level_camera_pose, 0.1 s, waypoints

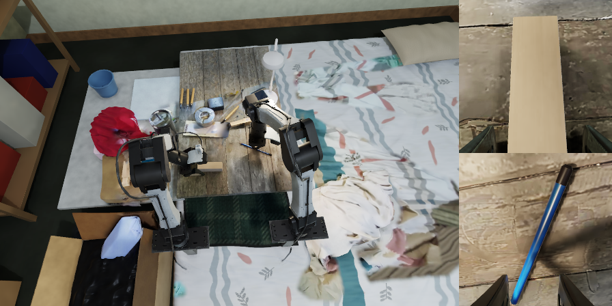R 93 936 550, -1 100 0, -9 0 -100, 36. L -139 968 459, 67 74 2, 1 1 -100, 62. Camera 986, -2 88 48, 100 2 0
R523734388499600500491500400036 L465742365567574502501501400062

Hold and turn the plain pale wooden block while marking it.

R522744388499600501492501400036 L464741365566575503501502400062
